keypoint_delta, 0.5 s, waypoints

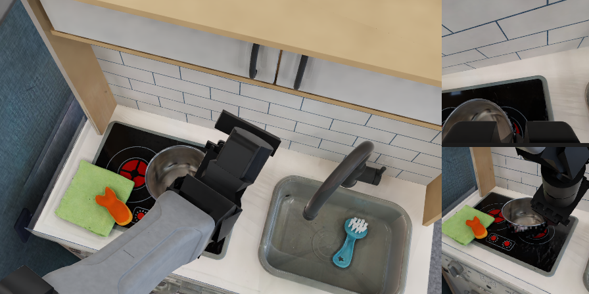R -19 718 258, 2 79 61, 89 26 -37, 4. Camera 823, 0 91 42, 100 0 0

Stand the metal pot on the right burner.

R519481488495491511488489517
